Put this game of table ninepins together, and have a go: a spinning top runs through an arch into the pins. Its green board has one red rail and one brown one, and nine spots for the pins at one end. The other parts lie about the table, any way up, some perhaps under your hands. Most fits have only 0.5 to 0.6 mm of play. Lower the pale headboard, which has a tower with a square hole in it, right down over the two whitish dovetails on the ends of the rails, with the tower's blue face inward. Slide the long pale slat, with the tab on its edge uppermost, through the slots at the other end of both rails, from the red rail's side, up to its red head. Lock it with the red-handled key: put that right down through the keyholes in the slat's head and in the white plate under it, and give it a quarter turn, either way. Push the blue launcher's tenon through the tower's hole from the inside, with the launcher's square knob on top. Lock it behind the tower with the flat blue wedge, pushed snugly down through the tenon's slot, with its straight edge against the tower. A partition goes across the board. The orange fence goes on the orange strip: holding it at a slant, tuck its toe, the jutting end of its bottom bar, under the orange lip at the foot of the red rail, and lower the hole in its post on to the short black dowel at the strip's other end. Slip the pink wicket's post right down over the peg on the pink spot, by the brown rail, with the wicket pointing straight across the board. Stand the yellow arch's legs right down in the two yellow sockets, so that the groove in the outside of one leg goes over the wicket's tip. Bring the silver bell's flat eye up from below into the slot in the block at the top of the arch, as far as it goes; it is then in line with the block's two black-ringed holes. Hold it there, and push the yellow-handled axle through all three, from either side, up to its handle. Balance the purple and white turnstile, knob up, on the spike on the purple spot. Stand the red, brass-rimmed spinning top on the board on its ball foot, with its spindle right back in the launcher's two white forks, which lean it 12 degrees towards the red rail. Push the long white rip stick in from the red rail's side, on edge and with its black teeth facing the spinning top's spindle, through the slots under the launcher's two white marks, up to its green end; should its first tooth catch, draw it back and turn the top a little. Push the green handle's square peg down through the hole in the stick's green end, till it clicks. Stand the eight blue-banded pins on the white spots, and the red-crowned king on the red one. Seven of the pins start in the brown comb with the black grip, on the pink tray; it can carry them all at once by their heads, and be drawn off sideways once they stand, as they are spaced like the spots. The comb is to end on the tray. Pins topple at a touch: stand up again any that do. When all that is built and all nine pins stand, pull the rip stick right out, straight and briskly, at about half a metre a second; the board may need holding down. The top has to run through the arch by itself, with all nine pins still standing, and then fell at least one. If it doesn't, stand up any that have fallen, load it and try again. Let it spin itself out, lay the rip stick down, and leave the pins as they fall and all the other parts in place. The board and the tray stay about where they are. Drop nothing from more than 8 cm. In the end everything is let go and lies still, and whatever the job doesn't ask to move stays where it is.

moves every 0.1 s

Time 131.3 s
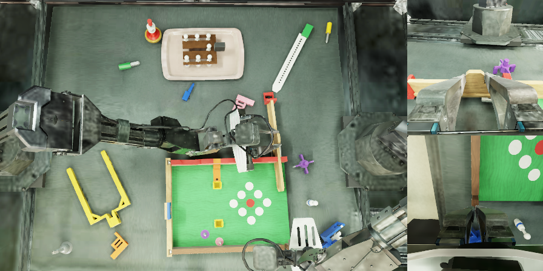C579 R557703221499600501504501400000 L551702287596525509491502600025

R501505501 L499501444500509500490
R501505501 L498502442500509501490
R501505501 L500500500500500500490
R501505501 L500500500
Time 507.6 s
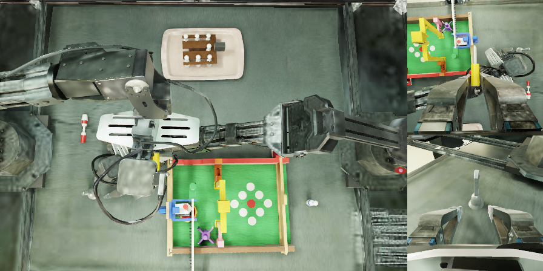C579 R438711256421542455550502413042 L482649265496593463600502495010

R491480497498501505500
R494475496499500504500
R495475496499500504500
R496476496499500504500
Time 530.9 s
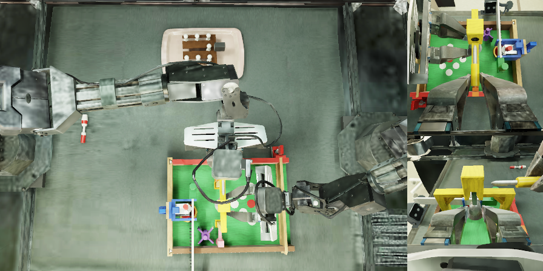C579 R512685246409540496504498400021 L514674261500581441600501500010

L501497495502500500490
L499500496
L499502497500499501490
L499501497
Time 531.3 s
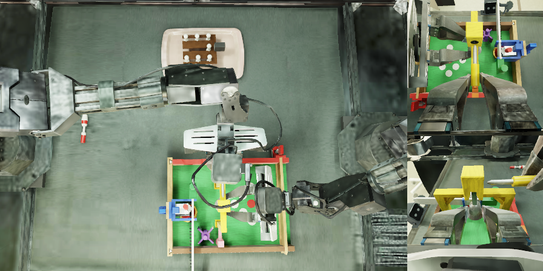C579 R512685246409540496504498400021 L514673261500581442600501500010

L500501498
L500501498
L500501497
L500501497
L500501498
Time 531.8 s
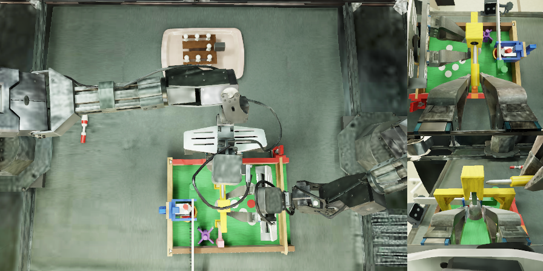C579 R512685246409540496504498400021 L513674260499581442600501501010

L500501498
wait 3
L500501499
hold
L500500496
L499500495
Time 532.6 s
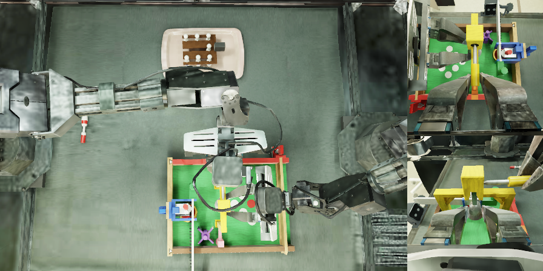C579 R512685246409540496504498400021 L514674259499581442600501501010

L499500495
L500500496
L500499496
L499499494
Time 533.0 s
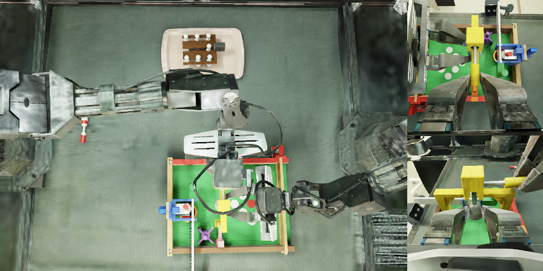C579 R512685246409540496504498400021 L514674258499581442600502501010

L499500492
L499499489500502499490
L498499487
L498499489
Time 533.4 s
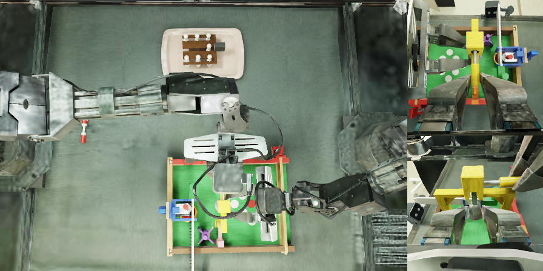C579 R513685246409540495504498400021 L514674256500581441600501501010

L498499490
L498499492
L498499493
L498499491
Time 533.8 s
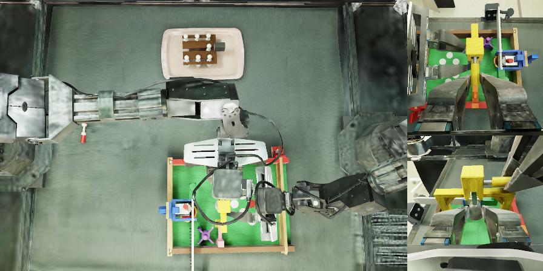C579 R513685246409540495504498400021 L514674254500581441600501500010

L498499491
L497499490
L497499490
L498500491
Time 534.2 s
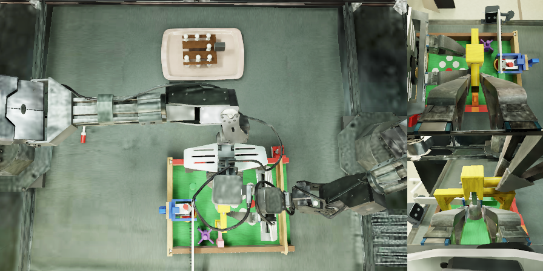C579 R512685246409540496504498400021 L514674252500581441600501501010

L498500491
L498500493
L498500493
L498500493
L498500493
L498500493
L498500493
L498499494
L498500495
L498499494
L498499495
L498500496
L499500496
L499500497
R500500501500501500514 L499500497
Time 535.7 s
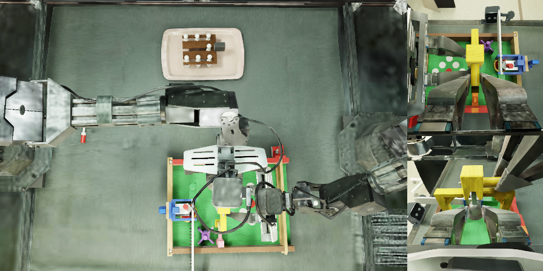C579 R513685245408540495505499400021 L514674251500581442600501501010

R500500501500501500512 L499500497
R500500500500500500509 L499500497
R501500496
R501500496
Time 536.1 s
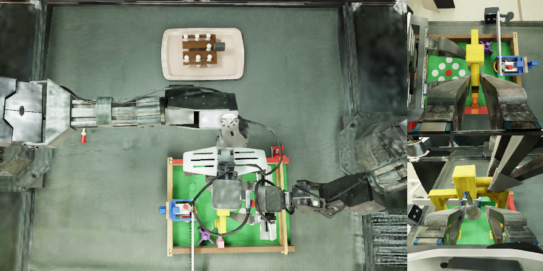C579 R512685247408540497503498400031 L513673250500581442600500500010

R501501497
R501501497
hold
hold
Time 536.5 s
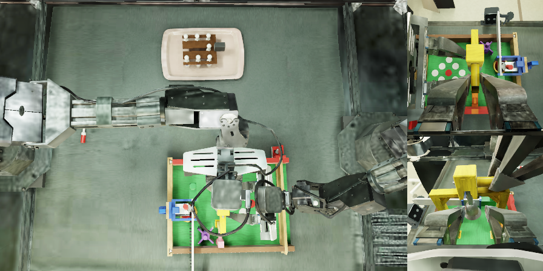C579 R512685246408540496503498400031 L513673250500581442600500500010

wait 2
L500501500499501501514
L500501499499501501510
L501501499499500500508
L505502509
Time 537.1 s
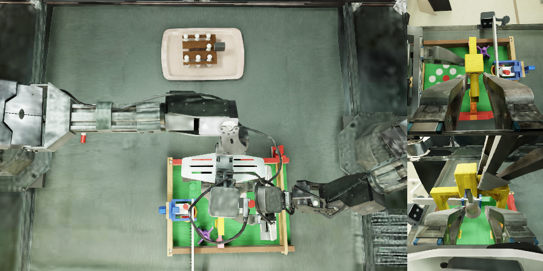C579 R512685246408540496504498400031 L512673247497581441600501497020

L505501511
L503501511
L503502509
L502501508
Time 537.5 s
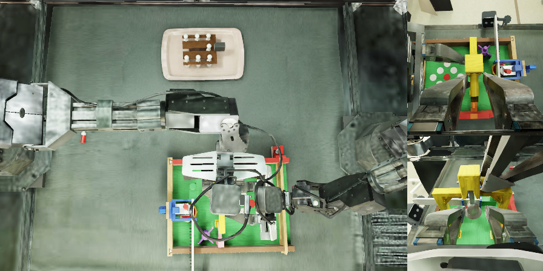C579 R512685246408540496504498400031 L513673248498581441600501499020

L502500506
L501500503
hold
hold
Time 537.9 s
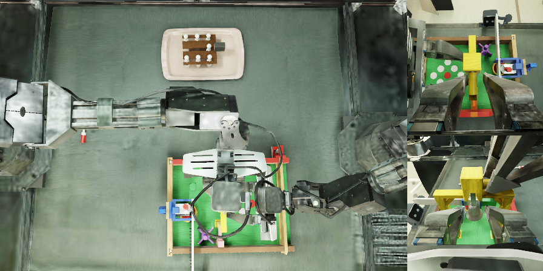C579 R512685246408540496504498400031 L513674249499581441600501499020

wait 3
L503489508
L505478515
R510493499500500499500 L490462519504500500500
R521487498500499498500 L474450519507500500500
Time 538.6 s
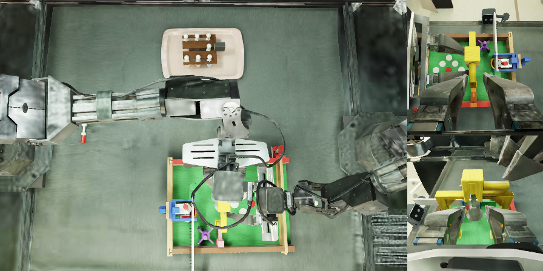C579 R514683246408540496504499400031 L512666254498582443600502499020

R530472497498499498500 L460444513510502499500
R533463497496499498500 L452447508511503499500
R526452489487496500500 L446456509512503499500
R519446481480494501500 L443462510512503500500
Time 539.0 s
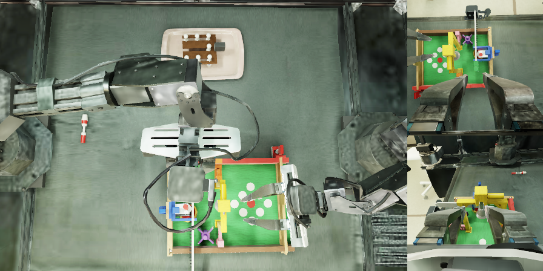C579 R523668243409539488508490401031 L496649259499589454600500498020

R510444479475492502500 L441467511513502500500
R504442477472491503500 L440471513513501501500
R502442478470490502500 L438477514513501501500
R503442478471489501500 L437481515512501501500
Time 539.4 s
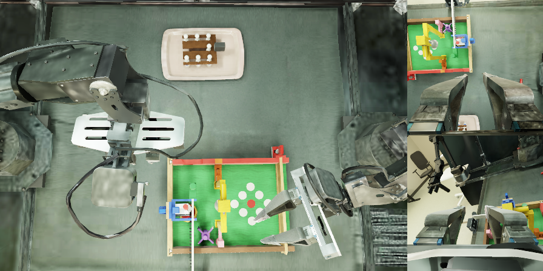C579 R527647234411529466519456412031 L475638264499595469600500497020

R510443478473487497500 L437486516512500501500
R515444479474485494500 L437490517513500501500
R520452487478486489500 L437495518513500502500
R525460492483487485500 L436498518513500502500
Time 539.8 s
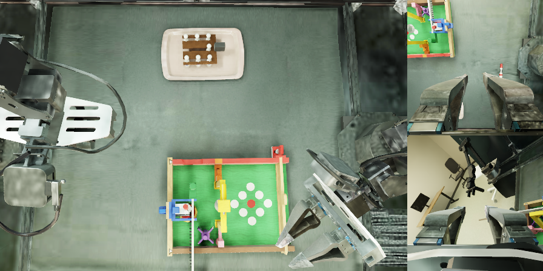C579 R534629228421523443525427436031 L453632271501599483600499498020

R529474502490491480500 L438503519512499502500
R531482509494494477500 L439506520512499503500
R532492522498501473500 L447510519511498503500
R533500531501507469500 L453512517510498503500
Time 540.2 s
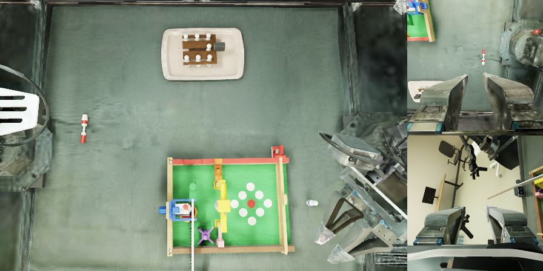C579 R546623232434540436503417445031 L431632277502600496600498499020

R533506540504513469500 L473511510506499503500
R533509544505517469500 L489508504503500504500
R533510548506522471500 L499507501502500504500
R532509549506525472500 L501507500501500504500
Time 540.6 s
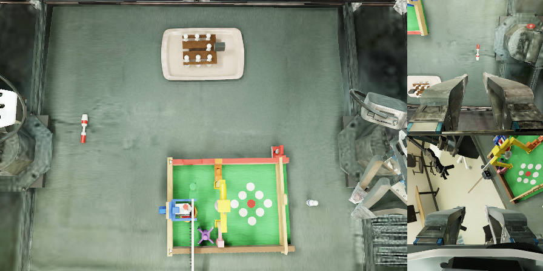C579 R559625248442567454460427445031 L426633279503600499600497500020

R533508548506526474500 L502507499501500504500
R533507548505528475500 L502507499501500504500
R533506545505529476500 L502506499501500503500
R534505543505529477500 L501503500
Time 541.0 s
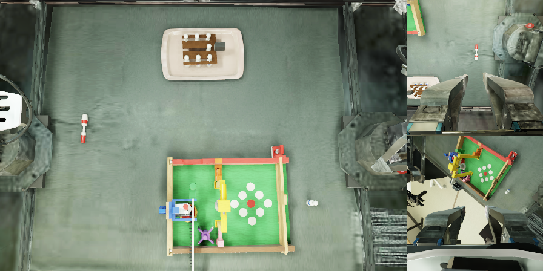C579 R572627264453585477424447462031 L426634279500600500600500500020

R530506539505529475500
R525507537505530473500
R511509531506526471500
R499510526506523469500
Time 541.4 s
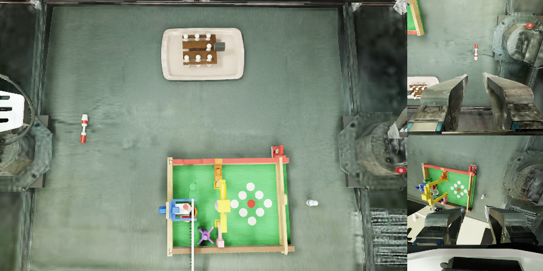C579 R580629276476597496404476489031 L426634279500600500600500500020

R483514517504515473500
R474516509502508477500
R479511504500503486500
R488506502500502493500
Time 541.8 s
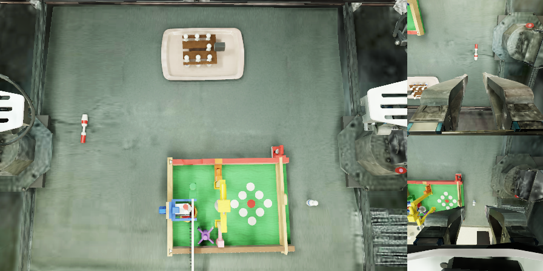C579 R574633278498600500400498497031 L426634279500600500600500500020

R495502502500501497500
R497501502
R497501501
R497502502
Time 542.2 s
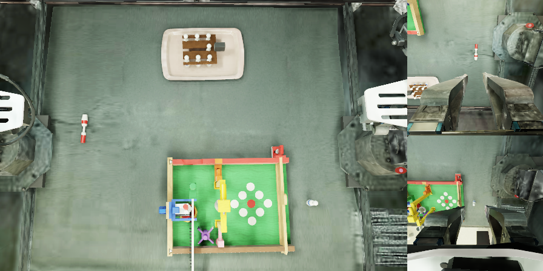C579 R573633279499600500400499497031 L426634279500600500600500500020

R498501501
R498500501
hold
hold
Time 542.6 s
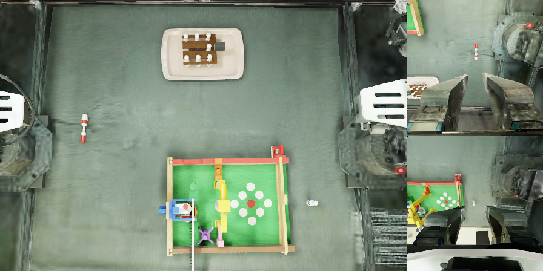C579 R573633279500600500400500498031 L426634279500600500600500500020

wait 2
R489508502498505500505
R477516504496509500505
R462523510494516502500
R453527514492520504500
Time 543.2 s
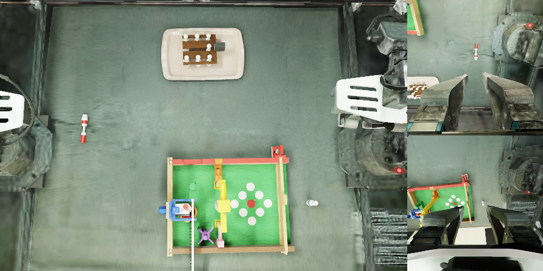C579 R563637281497600496401498511035 L426634279500600500600500500020

R448530520491522505500
R449531523490523506500
R452532527490524507500
R454532531491525507500
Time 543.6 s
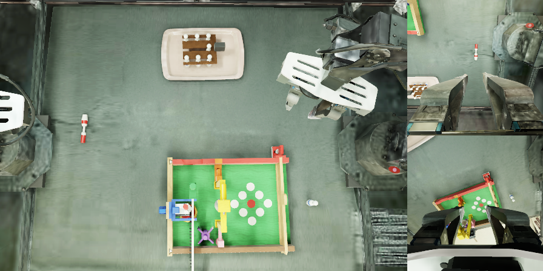C579 R544648290488598487409494540035 L426634279500600500600500500020

R458532534491525507500
R462532537491525507500
R467532541492526507500
R470532544492526507500
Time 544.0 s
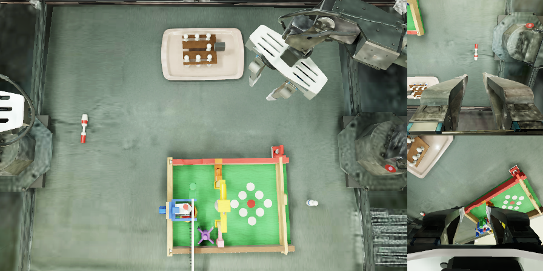C579 R529659304476595483427493567036 L426634279500600500600500500020

R475532545492526507500
R479532547493526507500
R483532549494526507500
R487532550494527507500
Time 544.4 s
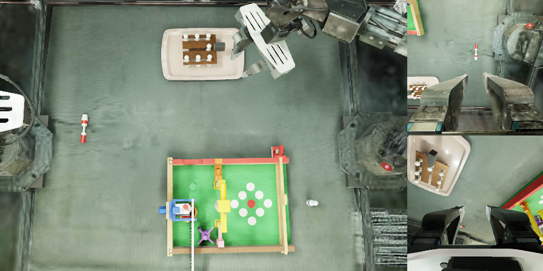C579 R521672322464592485452495588036 L426634279500600500600500500020

R492533550494527507500
R496533550495526507500
R499534547495524506500
R502534545496524505500
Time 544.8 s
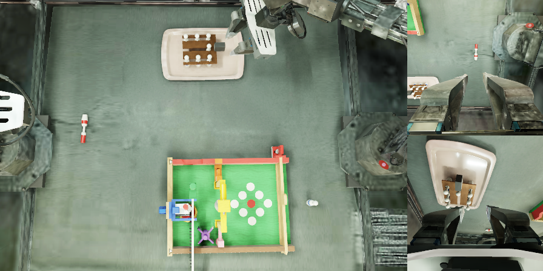C579 R518685341454589493482499598036 L426634279500600500600500500020

R497531530498516504500
R491528517500509504500
R492515504500503503500
R496504498
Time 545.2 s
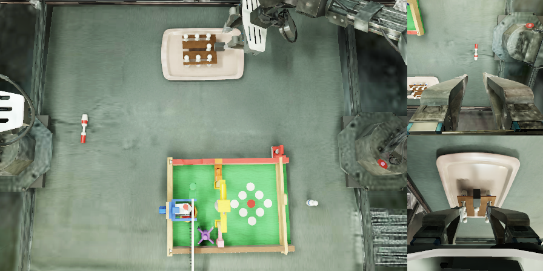C579 R516695349451587497494500600036 L426634279500600500600500500020

R499497495
R499495495
R500494495
R500494495
R499494496
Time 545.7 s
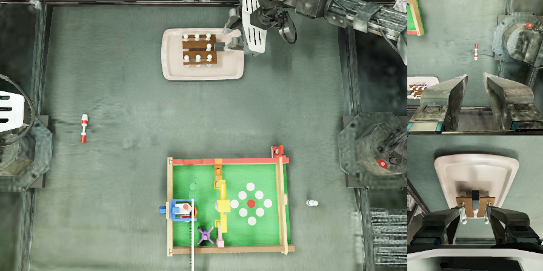C579 R517695348451587496494501600036 L426634279500600500600500500020

R499494497
R499495498
R500497500
R500498501
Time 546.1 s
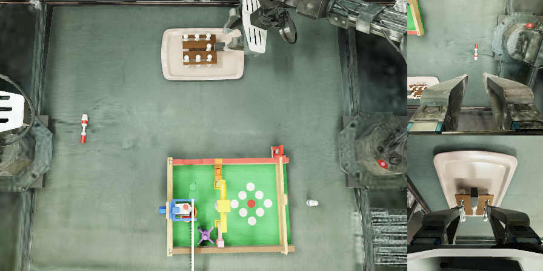C579 R516694348450587497494500600036 L426634279500600500600500500020

hold
hold
R498504500
R497509500
R498509499
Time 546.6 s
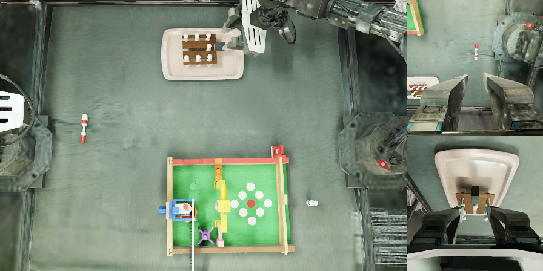C579 R516694348450586498493499600036 L426634279500600500600500500020

R499509499
R500508499
R501508499
R501507499
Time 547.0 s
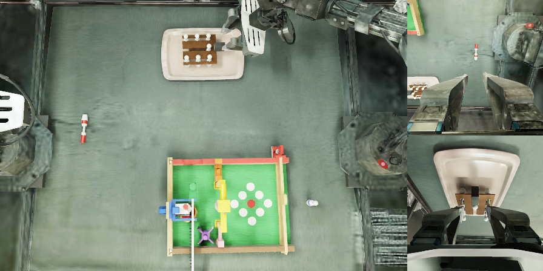C579 R515695348450586498493499600036 L426634279500600500600500500020

R501508499
R501505499
R500503500
R499507499
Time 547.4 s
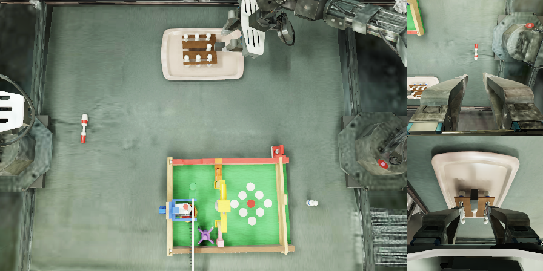C579 R516696348450587497494500600036 L426634279500600500600500500020

R498509499
R498506499
R498506500
R498507500
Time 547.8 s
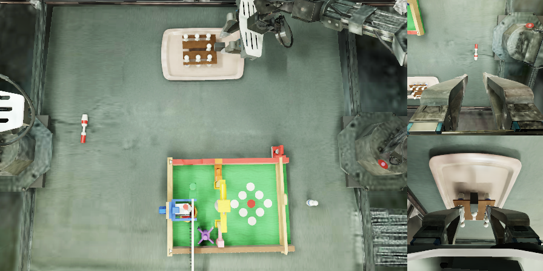C579 R515699348450587497494500600036 L426634279500600500600500500020

R498507499
R497507500
R497508500
R497507501
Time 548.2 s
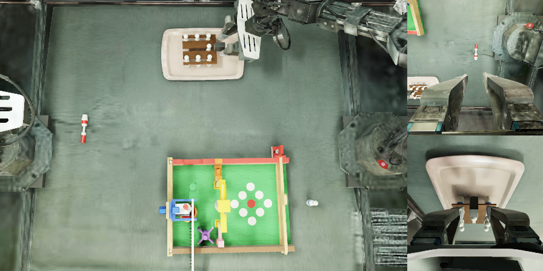C579 R514701347451587497494500600036 L426634279500600500600500500020

R499504501
hold
hold
hold
hold
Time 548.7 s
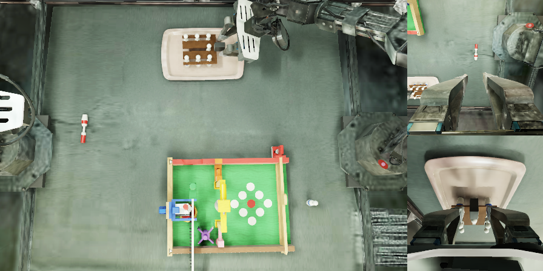C579 R514702347451587497494500600036 L426634279500600500600500500020

R500499501501501500464
R499499500501500500464
R500500500500500500479
R499499499500500500487
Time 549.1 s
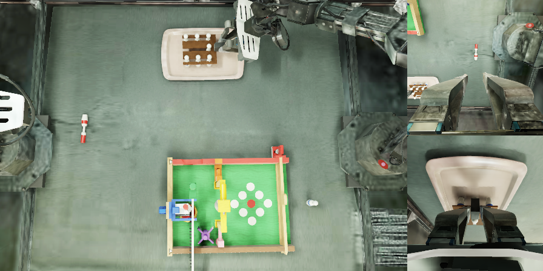C579 R514702348451587498494499600014 L426634279500600500600500500020

R500500499500500500487
R500499499500500500487
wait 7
R496490503502500502490
R494480506503500504490
R495480506503500503490
R496483506502500503490
R496487506
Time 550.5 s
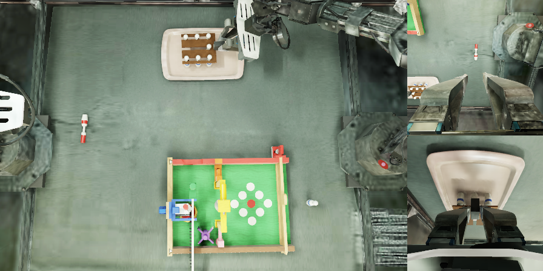C579 R513700347450586498493499600014 L426634279500600500600500500020

R496487506
R496486507502501502490
R496486507502501502490
R496484507502501502490
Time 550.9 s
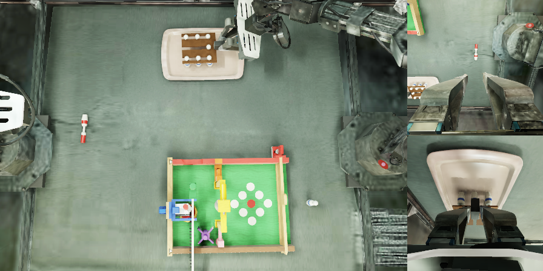C579 R514699347450587498493499600014 L426634279500600500600500500020

R496484506502500502490
R496482506502500502490
R496480506502500502490
R496474506503501503490
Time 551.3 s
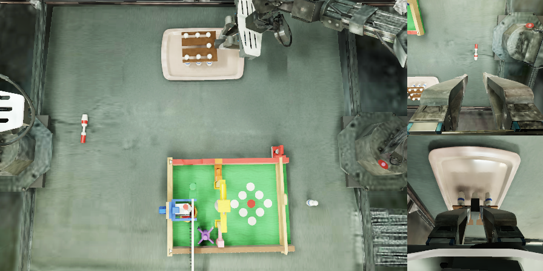C579 R514696347450587497493499600014 L426634279500600500600500500020

R496470506503501503490
R497463500502499502490
R498457496502498502490
R500457490502493502490
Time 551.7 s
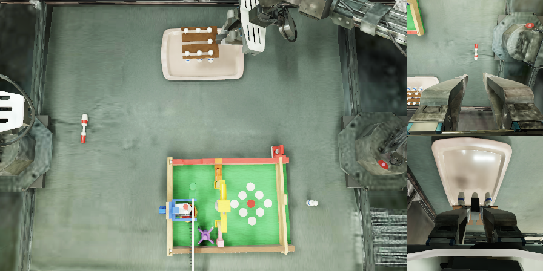C579 R514686345450587497491499600014 L426634279500600500600500500020

R501462487502489502490
R503470489502485502490
R504475493502485502490
R503479494502485502490
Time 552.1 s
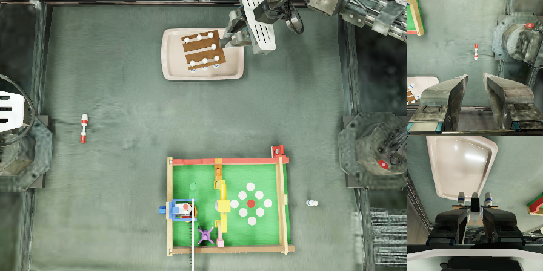C579 R516678338452587488473499596014 L426634279500600500600500500020

R502481494502484502490
R500487492502483501490
R499493489500483500490
R499493490500483500490
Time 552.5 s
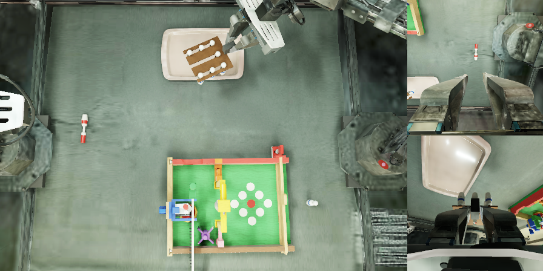C579 R518676334456587478453498588014 L426634279500600500600500500020

R498493490500483500490
R499492490500482501490
R499492491501482501490
R499493491501483501490
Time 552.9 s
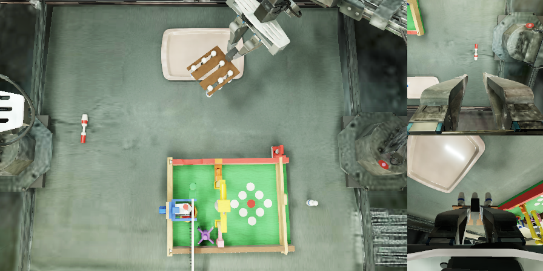C579 R519674329462587469435499576014 L426634279500600500600500500020

R499493491501483501490
R499493491501483501490
R499494492500482501490
R499494492500483501490
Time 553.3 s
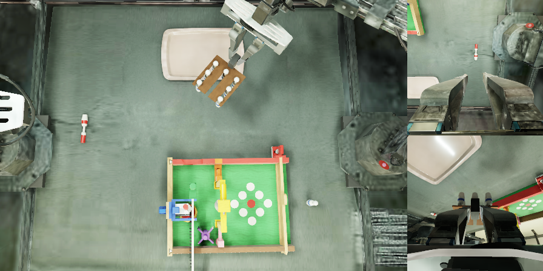C579 R520673324470587461420499560014 L426634279500600500600500500020

R500495492500483500490
R499494492501482501490
R499495492501482501490
R499495492501482501490
